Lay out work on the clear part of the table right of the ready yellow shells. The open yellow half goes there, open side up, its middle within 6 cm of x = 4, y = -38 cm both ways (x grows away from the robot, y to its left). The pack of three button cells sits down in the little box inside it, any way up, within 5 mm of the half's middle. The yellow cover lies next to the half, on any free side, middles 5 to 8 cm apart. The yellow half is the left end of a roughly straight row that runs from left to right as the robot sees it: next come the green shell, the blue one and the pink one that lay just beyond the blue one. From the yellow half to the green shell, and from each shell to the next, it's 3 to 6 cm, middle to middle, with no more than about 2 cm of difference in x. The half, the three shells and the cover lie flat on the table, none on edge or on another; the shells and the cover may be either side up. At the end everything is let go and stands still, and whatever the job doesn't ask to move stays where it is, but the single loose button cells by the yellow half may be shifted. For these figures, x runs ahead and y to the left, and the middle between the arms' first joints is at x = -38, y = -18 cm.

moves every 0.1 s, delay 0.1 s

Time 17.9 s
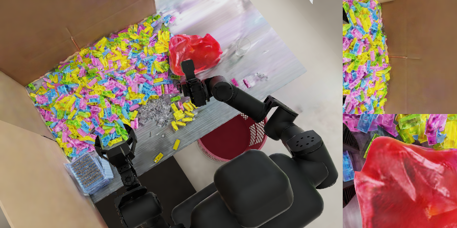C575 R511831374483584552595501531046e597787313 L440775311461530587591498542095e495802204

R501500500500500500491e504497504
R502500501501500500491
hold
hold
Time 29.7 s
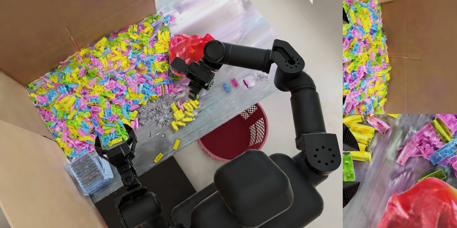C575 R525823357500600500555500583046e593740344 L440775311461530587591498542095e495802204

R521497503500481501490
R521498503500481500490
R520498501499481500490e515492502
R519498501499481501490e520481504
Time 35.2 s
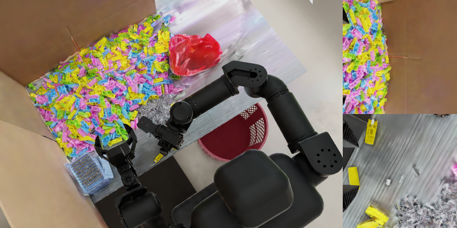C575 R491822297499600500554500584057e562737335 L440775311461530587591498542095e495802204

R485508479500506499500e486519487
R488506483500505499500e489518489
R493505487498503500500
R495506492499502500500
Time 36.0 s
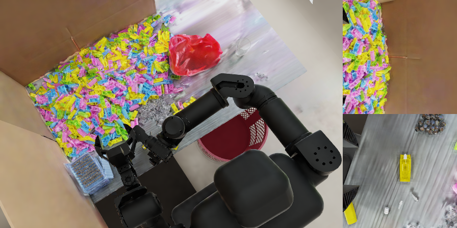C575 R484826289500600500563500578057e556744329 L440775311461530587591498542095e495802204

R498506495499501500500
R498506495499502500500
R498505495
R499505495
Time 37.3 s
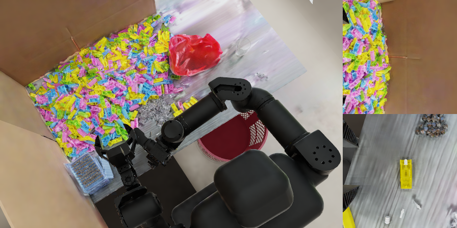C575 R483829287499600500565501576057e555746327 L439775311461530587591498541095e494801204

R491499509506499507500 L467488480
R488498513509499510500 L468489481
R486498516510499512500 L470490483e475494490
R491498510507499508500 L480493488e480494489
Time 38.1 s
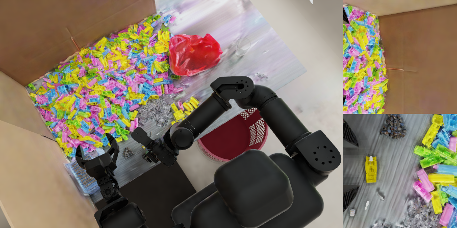C575 R473827298473594522563500578057e558746329 L425771302461530587591498542095e484799200

R497500504503499503500 Le492496489
R495499506504499504500 L496502497
R495499506504500505500e505509500
R496499504503500504500e506510500
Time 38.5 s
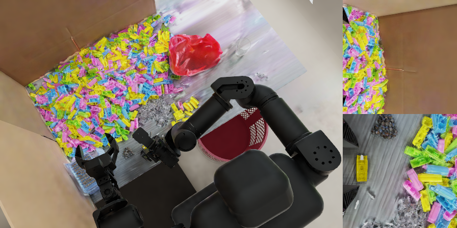C575 R471827300467590527562500578057e558746330 L425770302461530587591498542095e482798198

R497501502501500503500 Le491495488
R496500503502499503500 Le489494485
R497500504502500503500 L498501499
R498500502502500503500
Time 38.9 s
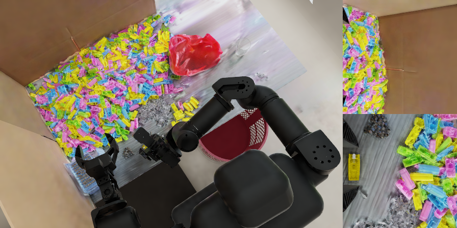C575 R469826302462588530562500579057e560748330 L425771302461530587591498542095e480797195

hold
Le494496492
Le494496492
L499502498
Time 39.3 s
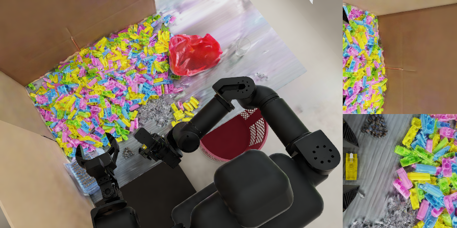C575 R469826303460587531562500579057e560749330 L425770302461530587591498542095e479797194

hold
hold
hold
hold
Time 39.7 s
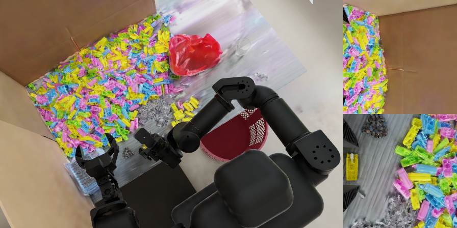C575 R469826302460587531562500579057e560749330 L425770302461530587591498542095e479796193

hold
hold
hold
R499504501
R499507502
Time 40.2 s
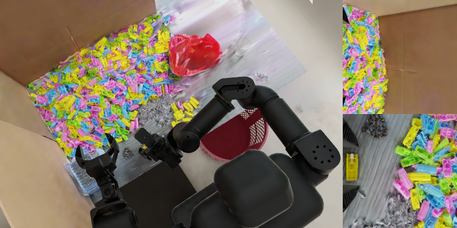C575 R469827302460587531562500579057e560749330 L425770302461530587591498542095e479796193

R500507502
R499505500
R498505500
R498506499e502511497
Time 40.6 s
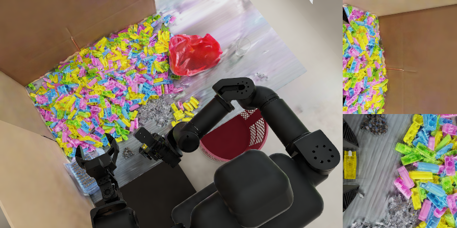C575 R468829304460587531562500578057e560750330 L425770302461530587591498542095e479796193

R499506499e502512496
R500507499
R499504502
R499502500500500500480
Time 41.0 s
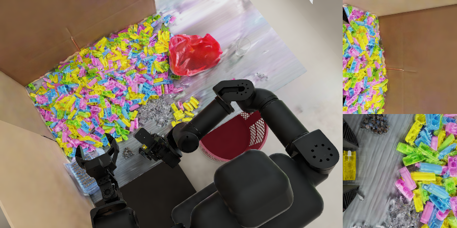C575 R468831303460587531562500579057e561753329 L425770302461530587591498542095e479796193

R499501499500499500480
R499501499500499500484
R500501499500500499493e501505498
R500501499500500499493e501505498
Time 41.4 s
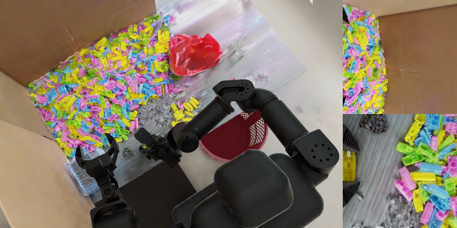C575 R468832304460586531562500579044e561753329 L425770302461530587591498542095e479796193

R500501499500500500493
hold
hold
hold
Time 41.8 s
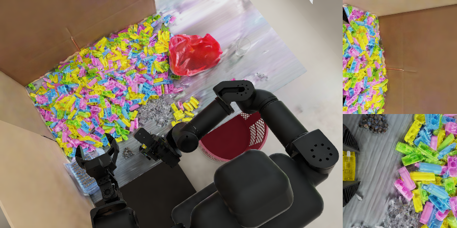C575 R468832304460586531562500579044e562754329 L425770302461530587591498542095e479796193

R500494499
R501487499
R508475507500494500490
R516468515500489501490
R522476524501488501490e536483525
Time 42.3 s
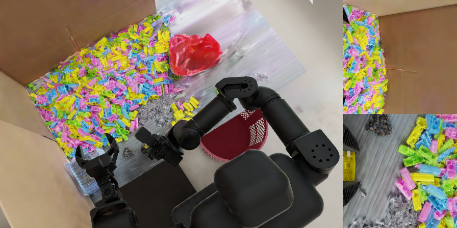C575 R471826304460587528557500582044e565751332 L425770302461530587591498542095e479796193

R526488522501488501490e538489521
R528494522500488501490
R516495514500493501490
R517496516501493500490
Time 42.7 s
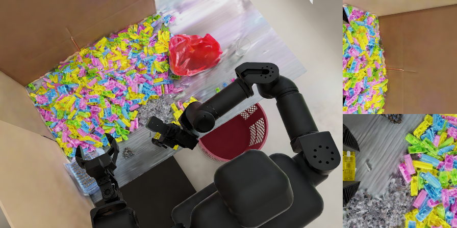C575 R481822312455587521543501590044e579745340 L425770302461530587591498542095e479796193

R524498517501489500490
R530498527501488500490
R517498515501493500490e524496505
R517497516501493500490e524498503
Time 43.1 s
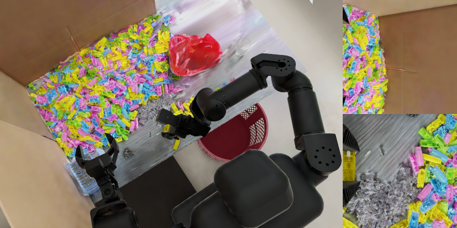C575 R490822319453587514529500596044e590740344 L425770302461530587591498542095e479796193

R523498516500489501490
R530498527501489501490
R517497515501493500490
R517498515501494500490
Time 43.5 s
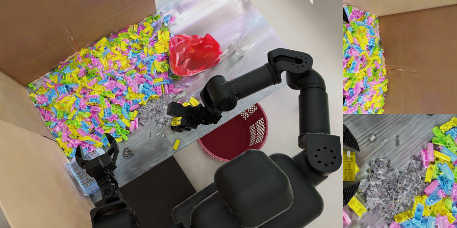C575 R499822325451587507516501599044e602737345 L425770302461530587591498542095e479796193

R523498517500489500490
R531499526501489500490
R517497517501494500490e521497497
R518498515501493500490
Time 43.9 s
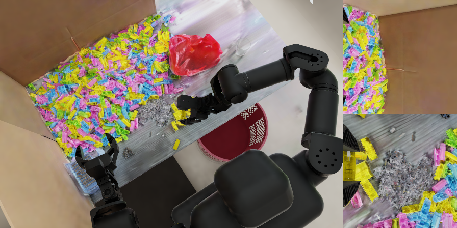C575 R508822332450587501502501600044e612734344 L425770302461530587591498542095e479796193

R522498517500489501490
R531498525501489500490
R518498515501494500490
R517498515501494500490
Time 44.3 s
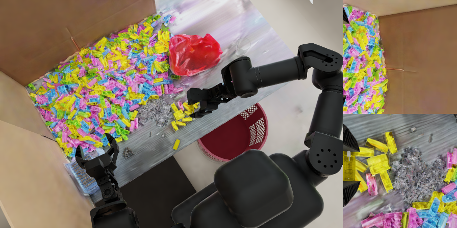C575 R517822338451587494488501599044e621732342 L425770302461530587591498542095e479796193

R523498518500489501490
R530498526501488500490
R518499516501494500490
R517500516501494500490e515504493
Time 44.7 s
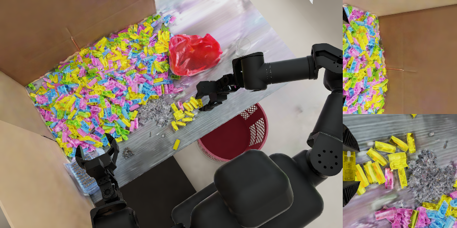C575 R526822345452587487474501597044e629730340 L425770302461530587591498542095e479796193

R522502518500490501490e518506492
R526504522500491500490
R517503514501495500490
R510507510501495500490
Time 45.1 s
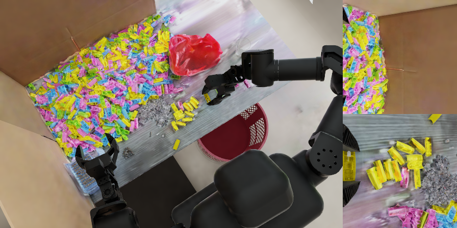C575 R534823351454587481462501593044e634731337 L425770302461530587591498542095e479796193

R507510508500494500490
R508513507500495500490
R506510505500495500490
R503506503
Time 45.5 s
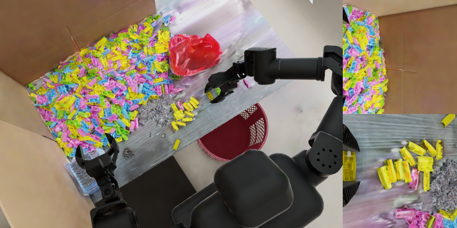C575 R538826353455587477455501589044e634733337 L425770302461530587591498542095e479796193

R500505502
R499506501
R499506501
R499505501
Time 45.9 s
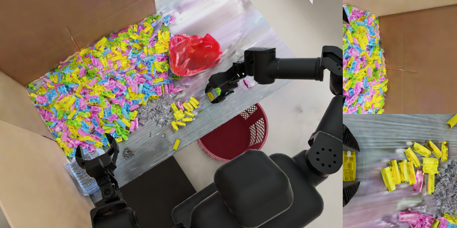C575 R538829354456587476454501589044e634733337 L425770302461530587591498542095e479796193

R499505501
R499506501
R499504501
R499502501501500500514
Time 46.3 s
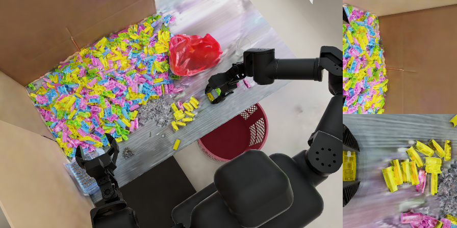C575 R538831354456587476454501589044e633734338 L425770302461530587591498542095e479796193

R499500501501500501512
R499500500501500500509
hold
hold
